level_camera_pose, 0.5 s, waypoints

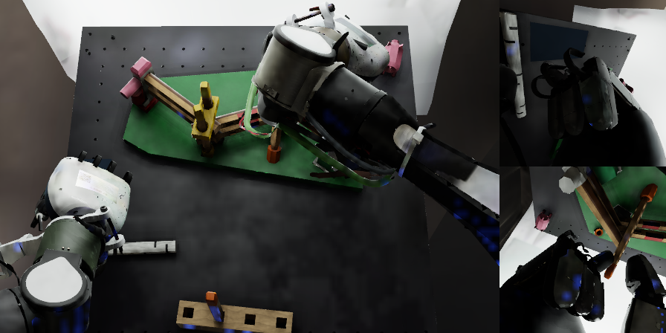R 32 718 391, -61 69 39, -74 -31 -60, 16, tips 41 91 65, 42 49 70, 23 74 2, 36 73 -13, 47 71 -29. L -232 797 227, 0 100 -8, -3 8 100, 27, tips 35 -98 76, 32 -43 79, 25 -73 17, 41 -70 5, 56 -67 -8. Camera 854, -3 93 37, 100 3 0
R508680348439569539426469440016t500500500i500500500m500500500r500500500l500500500 L442699307500600492497508600027t500500500i500500500m500500500r500500500l500500500

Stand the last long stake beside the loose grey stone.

R504675333441579519463495407024 L442699307500600492497508600023t500499500i500501500
